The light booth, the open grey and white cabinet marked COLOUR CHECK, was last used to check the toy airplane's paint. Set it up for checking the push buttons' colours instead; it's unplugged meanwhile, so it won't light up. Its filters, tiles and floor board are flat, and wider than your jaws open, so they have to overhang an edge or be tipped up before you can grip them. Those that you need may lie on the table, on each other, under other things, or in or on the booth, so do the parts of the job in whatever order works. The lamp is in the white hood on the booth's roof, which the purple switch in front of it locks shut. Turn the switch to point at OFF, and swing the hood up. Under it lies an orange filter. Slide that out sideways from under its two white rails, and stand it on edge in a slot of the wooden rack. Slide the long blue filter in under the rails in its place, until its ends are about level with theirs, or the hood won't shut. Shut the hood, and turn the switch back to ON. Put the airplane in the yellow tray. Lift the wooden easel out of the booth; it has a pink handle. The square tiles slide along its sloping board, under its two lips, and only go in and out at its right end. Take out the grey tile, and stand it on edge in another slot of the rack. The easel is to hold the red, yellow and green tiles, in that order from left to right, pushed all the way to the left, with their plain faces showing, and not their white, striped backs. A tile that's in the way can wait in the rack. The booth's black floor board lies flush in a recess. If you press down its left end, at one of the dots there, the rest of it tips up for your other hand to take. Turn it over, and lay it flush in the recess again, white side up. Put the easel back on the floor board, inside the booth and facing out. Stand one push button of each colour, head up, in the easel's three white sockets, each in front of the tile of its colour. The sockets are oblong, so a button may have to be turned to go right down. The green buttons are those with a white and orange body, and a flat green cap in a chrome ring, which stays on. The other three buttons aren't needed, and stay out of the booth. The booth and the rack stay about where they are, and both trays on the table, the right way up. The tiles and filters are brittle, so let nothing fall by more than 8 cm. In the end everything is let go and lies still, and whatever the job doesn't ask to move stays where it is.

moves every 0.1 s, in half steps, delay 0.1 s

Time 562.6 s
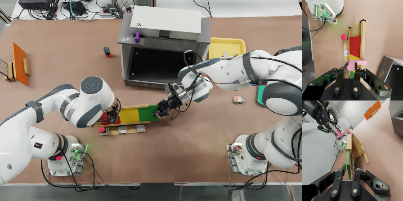C570 R498740316417540461493562578030e598609305 L452715310501600500490500600026e374605227

R560468525 L502520498
R570456530500502502500 L502520498
R560458525490512503500 L502520498
R549464516478522502500 L502520498
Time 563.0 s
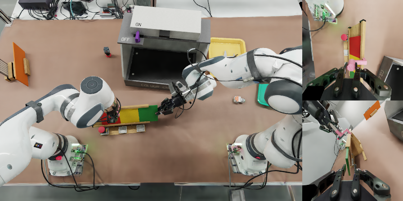C570 R506738319416539462494563577030e601607306 L452715310501600500490500600026e374605227

R536476505468530501495 L502520498
R524486504462536503495 L502520498
R516490503458538502493 L502520498
R514492505456540502500 L502520498
